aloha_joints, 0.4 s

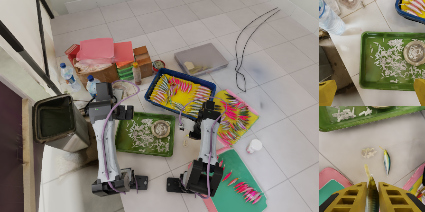R joints -12 81 69 -76 -10 -88, 241 -172 156, 7 16 -98, 97 -24 3, 14. L joints 14 76 97 -84 5 12, 267 199 308, 45 2 -89, 1 -100 -1, 94. Camera -84 -6 994, 50 2 -87, 6 -100 1
[0.240, 1.330, 1.692, -1.469, 0.094, 0.208, 1.00, -0.206, 1.419, 1.212, -1.327, -0.173, -1.533, 0.15]

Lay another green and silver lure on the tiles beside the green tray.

[0.240, 1.330, 1.692, -1.469, 0.094, 0.208, 1.00, -0.263, 1.338, 0.973, -1.249, -0.198, -1.749, 0.10]
